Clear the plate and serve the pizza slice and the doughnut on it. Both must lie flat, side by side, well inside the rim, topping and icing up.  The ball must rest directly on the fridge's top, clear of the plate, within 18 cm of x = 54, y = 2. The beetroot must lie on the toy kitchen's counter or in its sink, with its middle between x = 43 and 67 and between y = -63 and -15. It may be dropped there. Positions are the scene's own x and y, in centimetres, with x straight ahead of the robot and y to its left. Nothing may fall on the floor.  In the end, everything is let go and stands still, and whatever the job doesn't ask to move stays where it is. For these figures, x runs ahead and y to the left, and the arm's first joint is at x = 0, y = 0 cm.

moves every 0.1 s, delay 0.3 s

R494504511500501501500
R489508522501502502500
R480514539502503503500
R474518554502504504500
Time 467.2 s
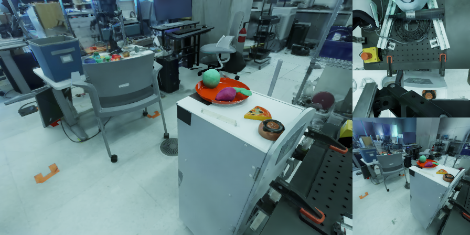C536 R581493300529595492427517434088e660425244

R468522568502505505500
R464524577502505505500
R461527582502505505500
R459528584502505505500
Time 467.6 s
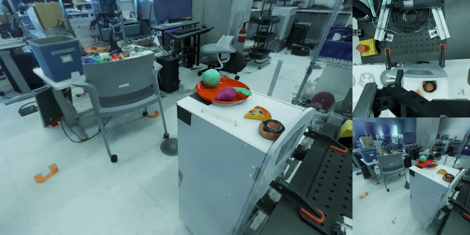C536 R574498311524597493424514437088e654423249

R458530583503504505500
R458531583503504505500
R459534582503504506500
R460536582503505506500
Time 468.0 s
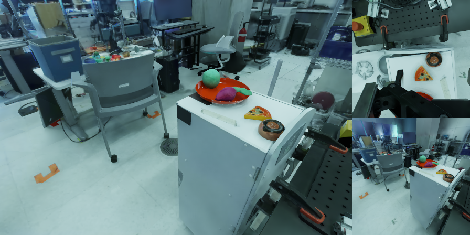C536 R563507334517598494419510442088e642421263

R461539581503505506500
R461541580503505505500
R463543575503504505500
R464544571503504505500
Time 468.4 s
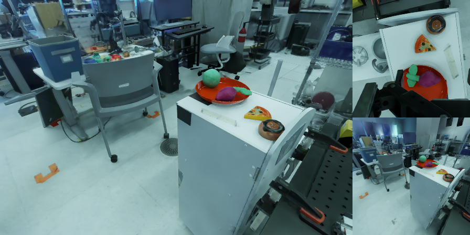C536 R552518356509599496415506447088e630423279

R469542563503504504500
R473538557503504504500
R478532547503503503500
R481527540503503503500
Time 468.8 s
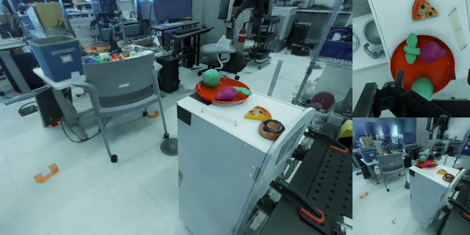C536 R542531375503600497413502452088e619429294

R487516527503502502500
R492507518
R497501511
R499497508
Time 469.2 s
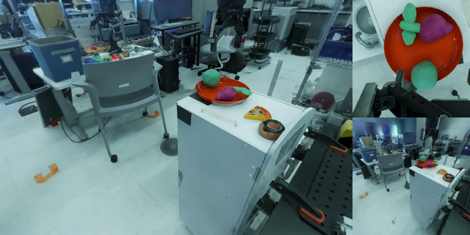C536 R536541386500600499411500454088e613435303

R500498507
R501499506
R501500506
R501500504
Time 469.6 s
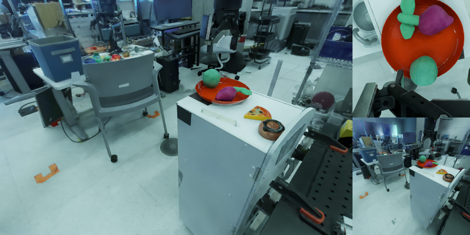C536 R535541387500600499411499454088e612437304

R501501503
hold
hold
hold
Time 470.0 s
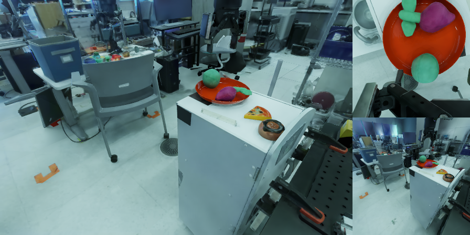C536 R535541388500600500411500454088e612437305

hold
hold
hold
R497507507
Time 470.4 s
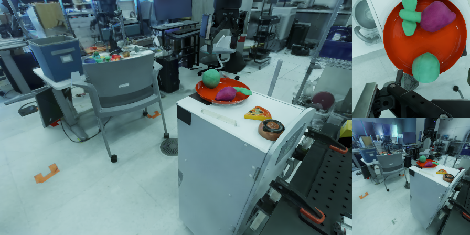C536 R535541389500600501411500455088e612437305

R494514513
R491527520
R490537523
R491533519
R493535514
R495532509
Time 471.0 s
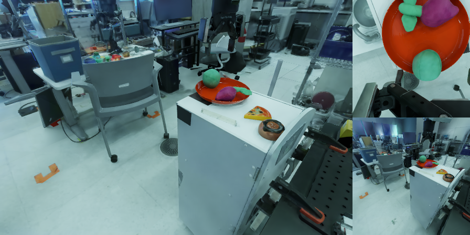C536 R534546392500600501411500455088e610440308

R497528505
R498525503
R499521502
R500517502
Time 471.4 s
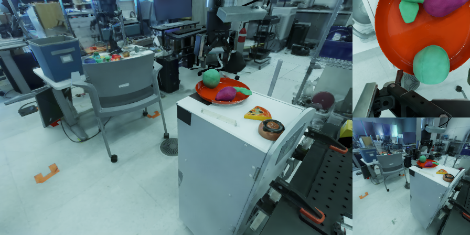C536 R532557396500600500411500455088e607446313

R500513501
R500509501
R500508501
R501508500
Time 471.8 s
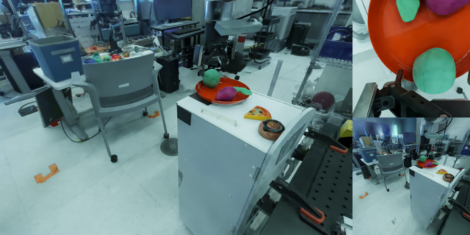C536 R532563396500600500411500455088e605448315

R501509500
R501510500
R501507500
R501504500
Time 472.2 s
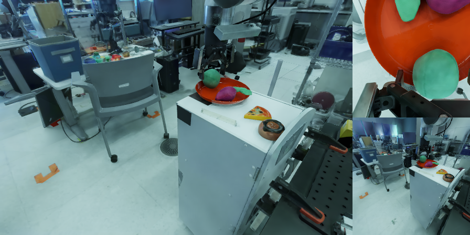C536 R532566396500600500411500455088e604450316

R501501500500500500460
R501500500500500500460
R501500500500500500460
R501500500500500500460
